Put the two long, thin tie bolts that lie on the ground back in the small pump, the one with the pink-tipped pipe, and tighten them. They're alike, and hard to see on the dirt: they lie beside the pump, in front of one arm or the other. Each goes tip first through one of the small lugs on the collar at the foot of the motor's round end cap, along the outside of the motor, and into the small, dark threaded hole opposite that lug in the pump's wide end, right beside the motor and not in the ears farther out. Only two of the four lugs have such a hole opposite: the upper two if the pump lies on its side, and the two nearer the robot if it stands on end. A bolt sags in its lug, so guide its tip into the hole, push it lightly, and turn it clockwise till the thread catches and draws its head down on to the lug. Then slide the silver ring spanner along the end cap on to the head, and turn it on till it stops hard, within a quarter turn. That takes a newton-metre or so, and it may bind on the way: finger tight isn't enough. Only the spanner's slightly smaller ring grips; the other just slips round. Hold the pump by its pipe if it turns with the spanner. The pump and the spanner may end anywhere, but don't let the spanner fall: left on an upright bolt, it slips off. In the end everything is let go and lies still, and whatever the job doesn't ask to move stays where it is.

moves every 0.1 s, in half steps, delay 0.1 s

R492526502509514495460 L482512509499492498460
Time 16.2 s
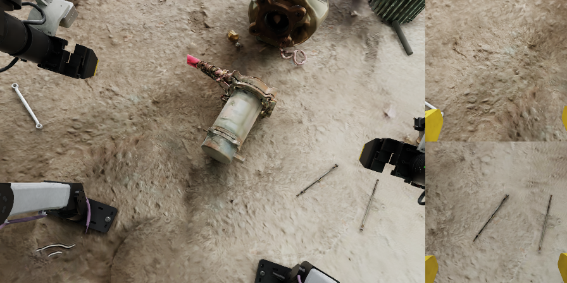C567 R605617292514589543595499469094 L435614344513588546595502469094

R485554504516528489460 L463522517499486498460
R480564503521536488460 L443540520495476497464
R491542511531542483479 L435546518493474496484
R507524519534544482488 L436546518493474496492
R508528521532544483500 L436548518491474496500
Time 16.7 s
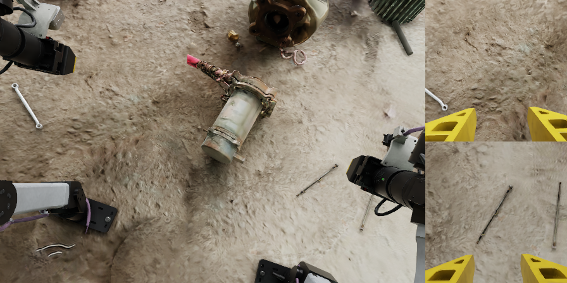C567 R599631290522587544591498458035 L425621346507590544598501482040

R505532517531546485500 L436550518491472496500
R502532514531544485500 L436550516490472494500
R500534508532546487500 L432550515490470494500
R500534506534546486500 L430550516491470496500
R498534507534546486500 L433550515491470496500
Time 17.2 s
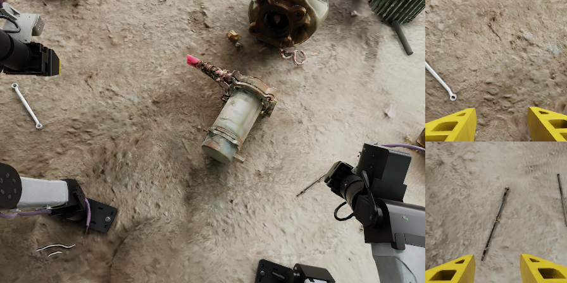C567 R595641290536581546582497443035 L413630349502592539600499499040

R495536505534546488500 L433552513491470496500
R495536505536548488500 L429554512489468497500
R497536503537546490500 L430552511489468497500
R493542504535544490500 L428554510489468497500
R489548505533542491500 L427556508489466497500
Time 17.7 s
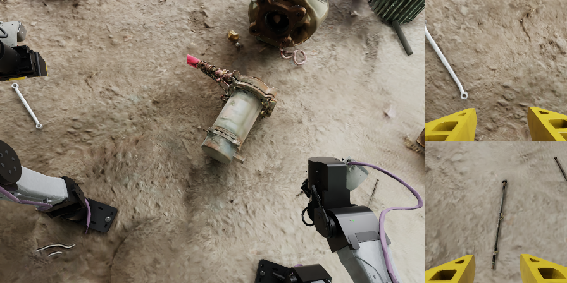C567 R590655290551572547568500426035 L398640352497595532598496520040

R485550504531538491500 L429554505487468497500
R487554504523526494500 L431554505487468497500
R489556505517516493500 L431554505487468497500
R489560505510506491500 L429548507489466499500
R493544504506504492500 L426546508489466499500
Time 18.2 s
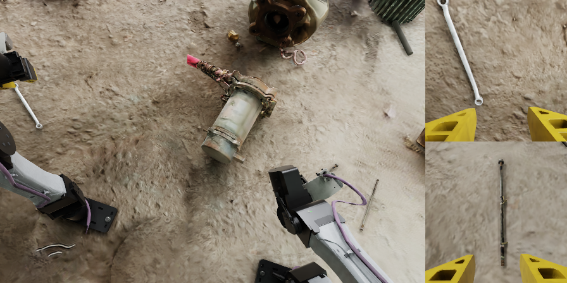C567 R585670289559568544558503419035 L385652354494597522592497539040

R502524499504504493500 L425542513490466501500
R508506500504504493500 L429536512492468500500
R510500497504504491500 L452524507494478502500
R511498495502504491500 L467524501496484501500
R509496495502502491500 L479524500496490501500
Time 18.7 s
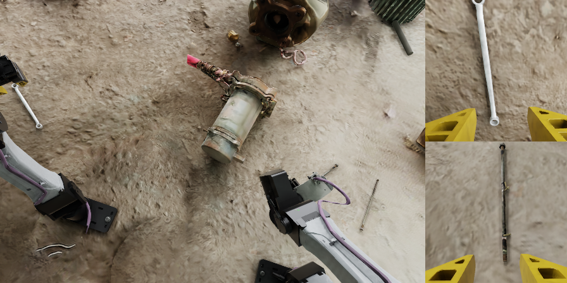C567 R584676289559568544558502419035 L373662356492599515584498555040

R509494495502502491500 L481532499496492499500
R509494495502502491500 L484538494493492498500
R510494497502502491500 L487536491493494496500
R510494497502502493500 L490534488493494496500
R506496498 L490530488493494498500
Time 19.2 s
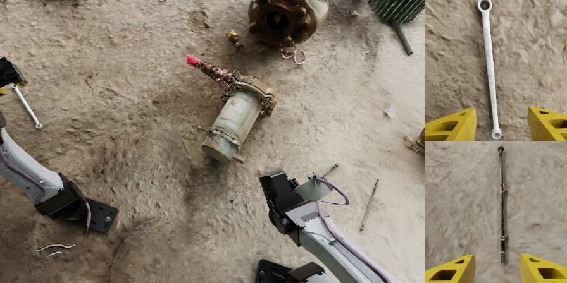C567 R584676289561566544558501418035 L370666357491598515582499557040

R504498499 L493530490493494496500
L495532489493494496500
L494530487493496496500
L496524487493496498500
L498518486493496498500
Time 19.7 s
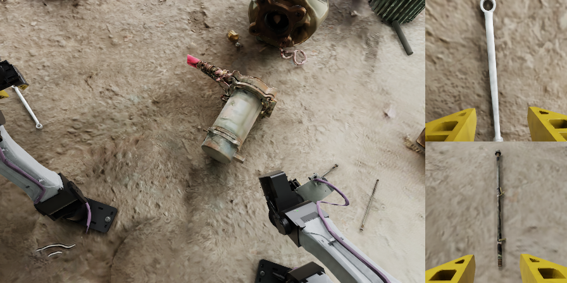C567 R585675288562565544557500418035 L369669358491599515581499558040

L499514488493496498500
L500514485493496496500
L500514485493496496500
L500514485493496496500
L501512487493498498500
L501508489493498498500
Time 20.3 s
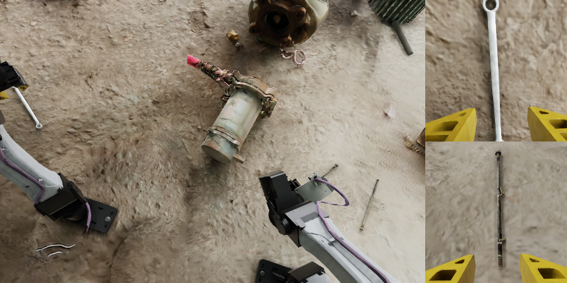C567 R585675288562565544557501418035 L368670357491599514581499559040

L502504493
L502502493
L501500496
L501498498
hold
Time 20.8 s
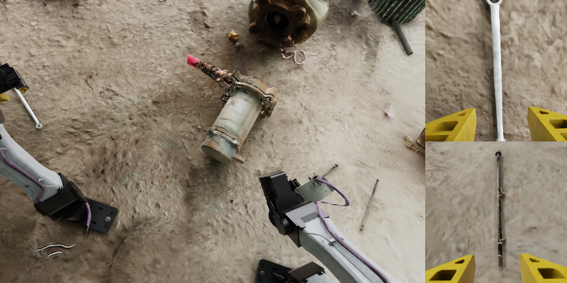C567 R585675288562565544557501418035 L368671356492599512580500560040

hold
L499496502
L499496502
L499496502
L499496504
L499496504
R499508519505496503500 L491508513502500501492
R500514537511494503500 L483522521502500499492
R510530537509496504500 L473542530499500498495
R519540530 L470552535498500499500
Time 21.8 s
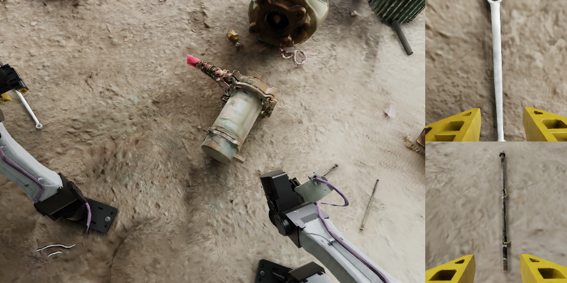C567 R585676290562564547558503419035 L368673357493599510580500560033

R514536521502498501500 L475542530
R507530517502498501500 L478534527
R502524516503498503500 L480524524
R505526509501500502500 L480524524
R504522505 L481520522
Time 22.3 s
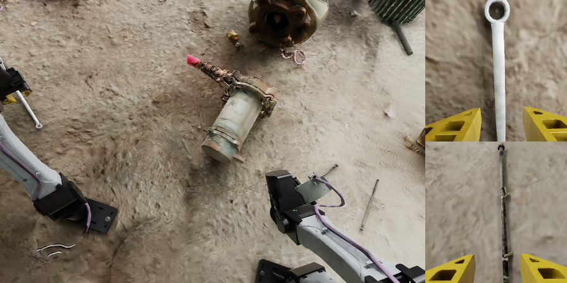C567 R589683292562563546557504418035 L364682361495600507580500560032

R501518502497500503500 L487518514504502501500
R501514502 L491516511
R499514498496500501500 L492516508502500501500
R501516496 L496518507
R500516494494500500500 L500522506500502500500
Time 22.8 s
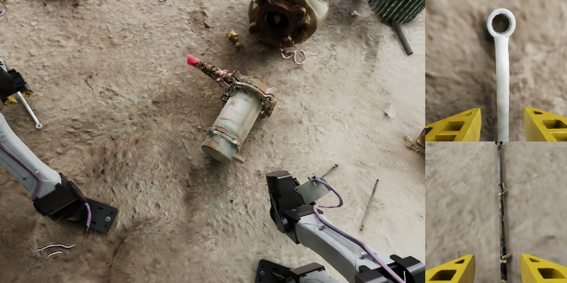C567 R589685292562563545557503418035 L363685362494600508580500561032

R501514496494500500500 L499522504
R499510498 L501518502
R500508500 L501514502
R498506501 L502510501
R498506501 L502512499
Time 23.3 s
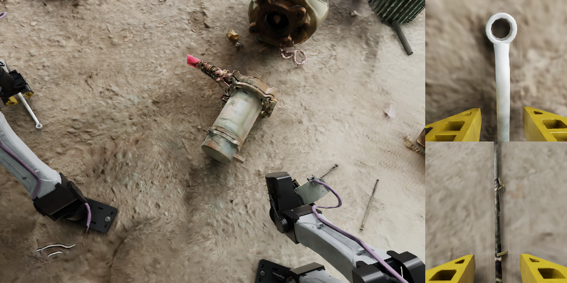C567 R590686291563564544557501418035 L362687362494600508580500561032

R498506501 L502512499
R498504501 L504512499
L504510499
L503508497
L502506499
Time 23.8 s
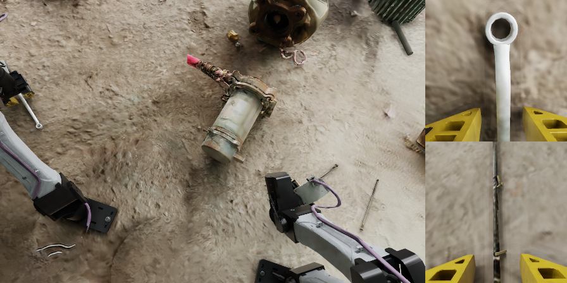C567 R590687291563564543557500418035 L362688362494599508580500561032

hold
hold
L504502499
L504502499
L504502499
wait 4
R502500499500500500465 L501502498499500498467
R502500499500500500465 L501502498499500498467
R502500499500498500486 L501502498499500498488
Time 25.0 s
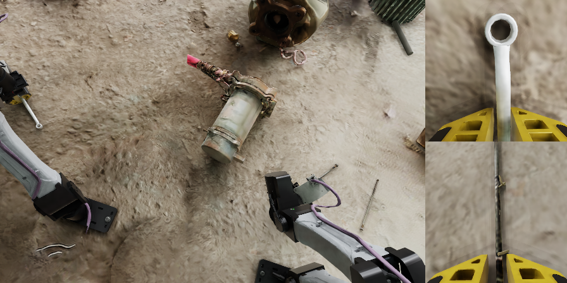C567 R589687291563565544556501417009 L362688362494599508580500560010

L502502499499500498492
L502502499499500498492
L502502499499500498492
R503488482489498499496 L509484489495500495492
R507474465478498496496 L517464479489500491492
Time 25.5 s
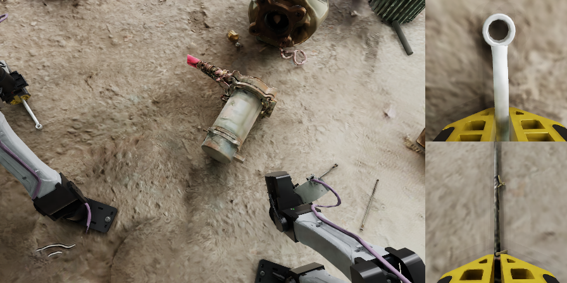C567 R589687291562565544557500418004 L362688362494599508580500560009

R494448464482488495496 L521422486496502493492
R481426476491478496496 L520380498505506496492
R470428473495468495496 L535370515525514501492
R462440467493462496496 L552366523541520505492
R470466467490468493496 L554384522541520507492
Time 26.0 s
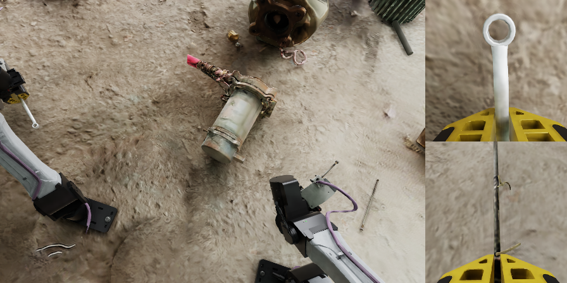C567 R586676287556566550566500425004 L366681359499600506582498558009

R470472461487468491496 L556408536545522506492
R467472455487464491496 L547426549551522504492
R462466454492460492496 L559432541552526502492
R465462456494460493496 L570422536554528501492
R478470465494472493496 L560418535549524503492
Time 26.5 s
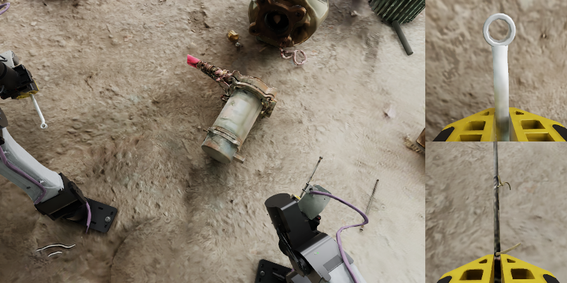C567 R577669281541567562584499445005 L380673359503597523588486545009

R475464470496470495496 L562416535551524502492
R467458470501468496496 L566420529550526501492
R466458476503470497496 L560430523543524498492
R466456476504470499496 L566424521545526498492
R470456475503472497496 L571420524549526497492
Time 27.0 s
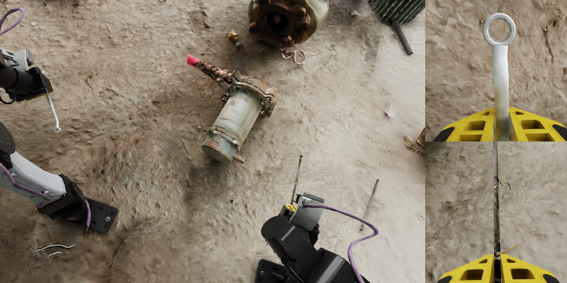C567 R568664275524567570595499468005 L393667359511592538593476529009

R478460479506476498496 L564426520545524498492
R472460483506474500496 L569422518546526495492
R473462485508472500496 L572420519548528495492
R474464489508476500496 L563426518545524496492
R468466490509470502496 L572422513546528493492
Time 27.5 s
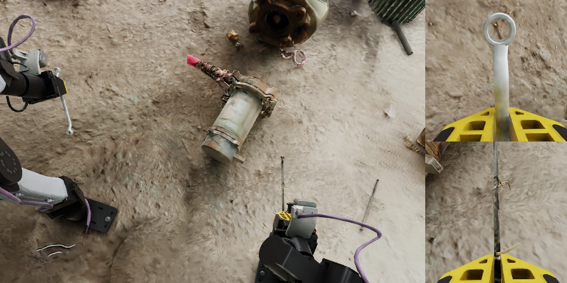C567 R560659270507568573600500491005 L407663356522584549594468512009

R467468493508468500496 L574420512548530493492
R471472494506472500496 L567426510544526494492
R463476494506466500496 L572422507545530491492
R455478496505462503496 L576420506547530491492
R458480497505464505496 L568424504543528492492
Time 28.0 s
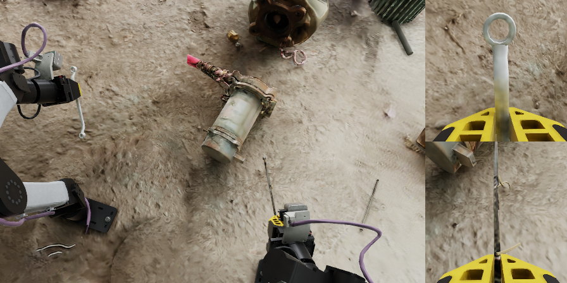C567 R554657267492567574599499511005 L420659354535575556592462493009

R451484501505460505496 L573422502545530489492
R447492502505456505496 L577418499547532489492
R451494503505462505496 L567424502543528490492
R445498505505456505496 L574420496544530488492
R440498507506452507496 L575418493546532487492
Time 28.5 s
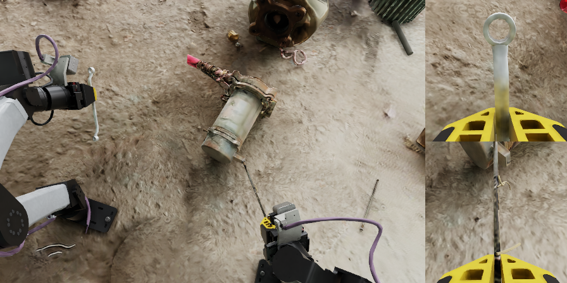C567 R547657266475567570594499534005 L433654350549565559587459474009

R446496509508458508496 L567424494542528488492
R440498509511452509496 L571420488543530484492
R433496513511448511496 L575418485545532483492
R441494512511456511496 L567424485541528484492
R438490515516452512496 L572420482541530482492
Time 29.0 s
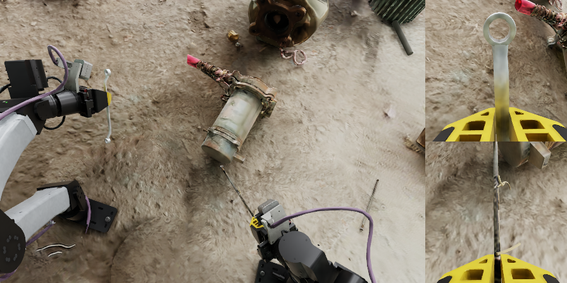C567 R542661267462568562585500552005 L444651346561555558579458456009

R432492517518446514496 L573416479543532482492
R443490518516456512496 L562422483539528483492
R443490520518454512496 L568418477543530482492
R440486523520450513496 L572416474544532479492
R448486521520458513496 L560420477541528482492
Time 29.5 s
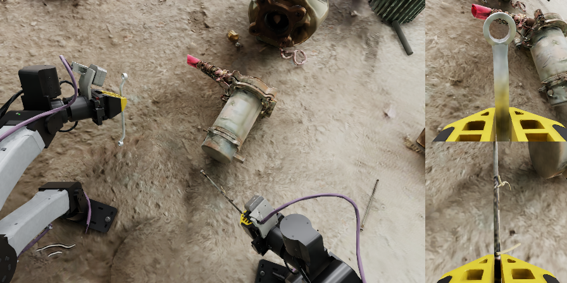C567 R535665270447566552570500571005 L458647340575542551566458437009

R451494524520458511496 L563414472542530480492
R447494525522454511496 L566412469544532477492
R455492523519460509496 L556420472540528480492
R455498523519458509496 L562418462542532478492
R452500522519454509496 L563414457543534475492
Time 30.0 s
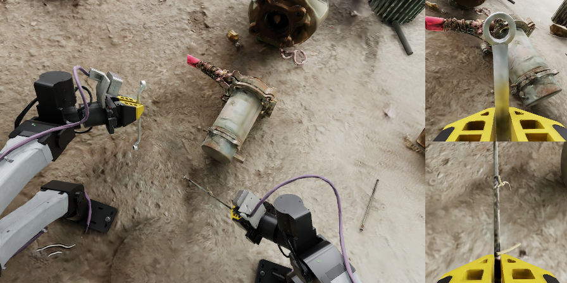C567 R529670273437566540553500585005 L469643333586531540550461423009

R458494520517462510496 L550418465540528478492
R458504520515458508496 L555414458541534476492
R453500524517454510496 L557410453544536473492
R458488526520462511496 L547420460539528477492
R460494534518472514496 L551422452539532477492
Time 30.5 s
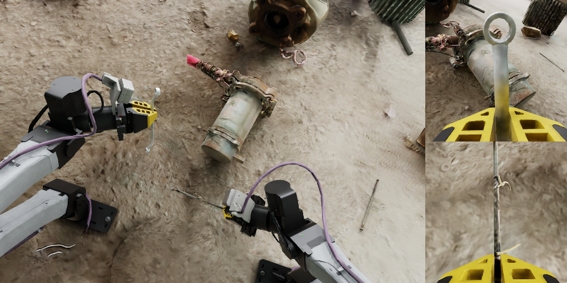C567 R524678274431568524533501594005 L480639326595519526531467411009

R465498539518482514496 L554420449542534474492
R471496537516488512496 L543426461537528475492
R477508529511492511496 L544426450538532473492
R481512522511494511496 L545420446539534470492
R486520510505494509496 L553420431543542467492
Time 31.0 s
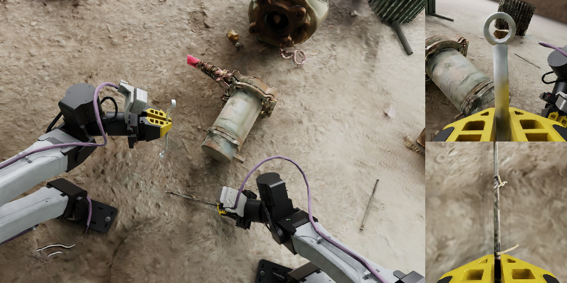C567 R521684278428567519526500597005 L489636318599510509511474404009

R493522496499494504496 L555420422543546467492
R495506495500496506496 L550422426542544465492
R496504493 L543422432540540466492
R498504492 L530424446536532467492
R496502493 L525424456533526468492
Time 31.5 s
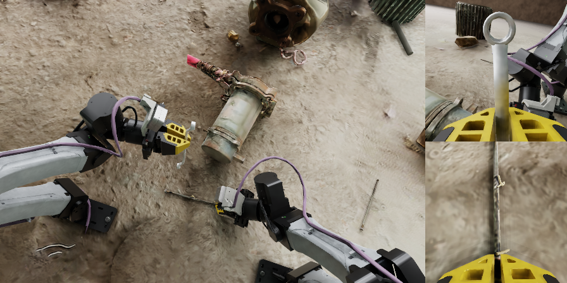C567 R520687279427566519524499597005 L501635305598501482483483403009

R496502493 L521424463531522469492
R496502493 L522428467527520472492
R496502495 L520428474526518474492
R499502496 L515428479524514475492
R499500496 L514430482522512475492
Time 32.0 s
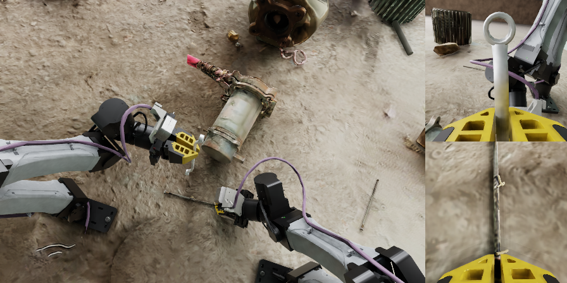C567 R520687278426565518524500597005 L505635299596498471471489405009

L511436480523512477492
L512438482521512478492
L512438484521512478492
L507438488519508478492
L504438491519506478492
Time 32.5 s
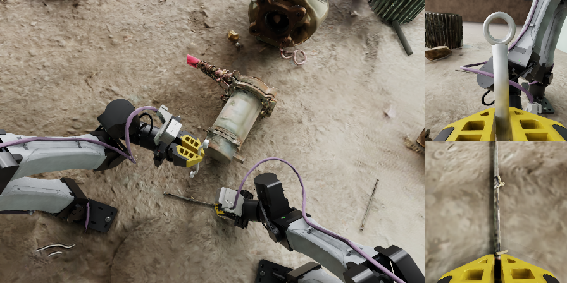C567 R520687278426565517523501597005 L508634296593496464464492407009

L500438494519504478492
L501440496517504479492
L501440496517502481492
L501442496517502481492
L499446496515502481492
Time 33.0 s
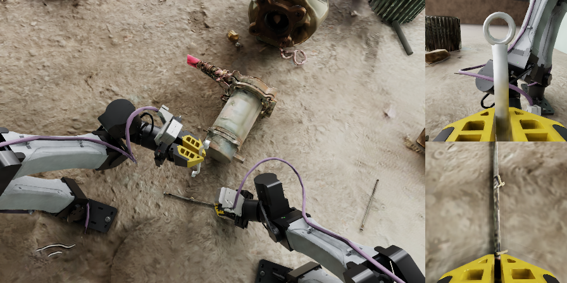C567 R520687278426565517523501597005 L508632296593495463463495407009

L496460495511502487492
L497478497506500492492
L498490499
hold
hold
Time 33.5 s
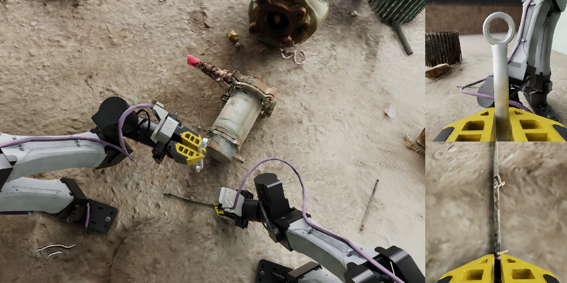C567 R520687278426565517523501597005 L508626295592490461461504408009

L501504502
L501504502
L501504502
L501504502
L501504502
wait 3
R501500502502500499516
R501500502502500499516
R501500502502500499512
hold
hold
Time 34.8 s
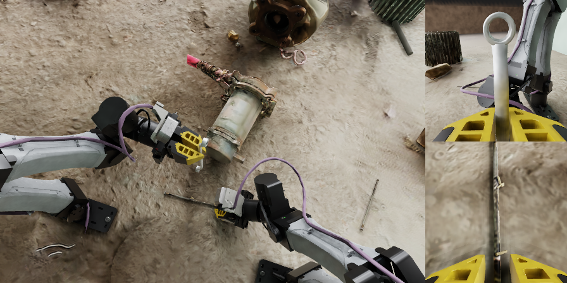C567 R520687278426565517523501597019 L508626295592490461461504408009

hold
R510494483491498496510
R517488466481498493510
R516460477488498501506 L506502500
R509436495497500513500 L515502500500496500492
R503418510505500524500 L521502500
R498436507503498520500 L519502503
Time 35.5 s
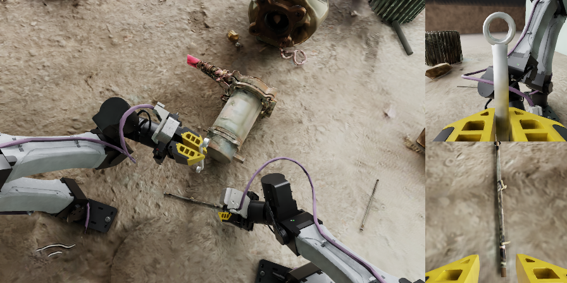C567 R523680276425563518525502597028 L509626295592490462462503408009

R501430510503498526500 L526502503
R504424513505500532500 L535500499
R507420517507504533500 L538496496
R508408521510504537500 L540496495
R508408521510504537500 L539496497
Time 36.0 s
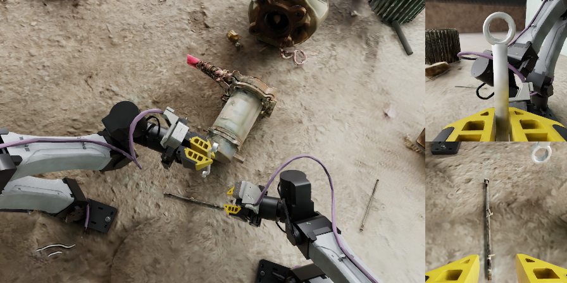C567 R525668279417550525529500596028 L513627293592491462462501408009

R511412524512506536500 L539498497
R502432516510502528500 L529498500
R502440514509500524500 L527496501
R505452509506500521500 L527496499
R509456510505502519500 L527496494503500497492
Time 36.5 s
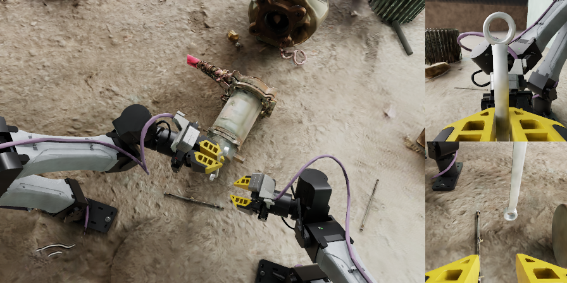C567 R527656283412535532534499594028 L518627291592491463463501407009

R507460509507502517500 L526496495
R505466505504500515500 L522496498
R505472503504500513500 L520494498503502497492
R505474505503502512500 L520494498
R505476503503502512500 L520494498
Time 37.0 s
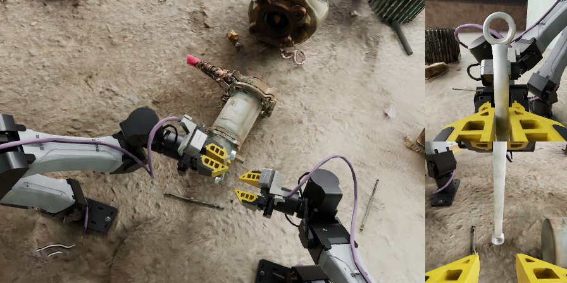C567 R529650285410525536537500593028 L521627289592491462462500407009

R505476505503502512500 L518494497
R504482505503500510500 L514494498
R501486504502500506500 L513496501
R501492502 L511496503
R500496500 L509496504
